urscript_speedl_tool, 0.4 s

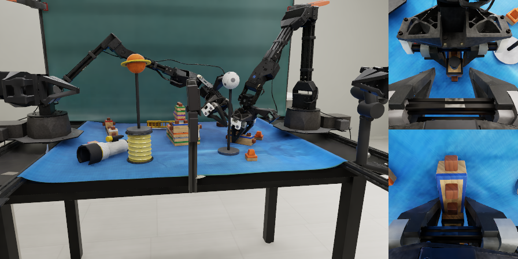R 161 259 981, -22 97 14, -56 -1 -83, 31. L 134 199 1003, 60 70 -40, -56 1 -83, 51. Camera 274, 0 22 98, 100 0 0

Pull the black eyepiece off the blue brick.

speedl(in_tool([0.000, 0.000, 0.000, 0.00, 0.00, 0.00]), a=5) # right
rq_move(168) # right
speedl(in_tool([-0.001, -0.001, 0.023, 0.00, 0.00, 0.01]), a=5) # left
rq_move(29) # left
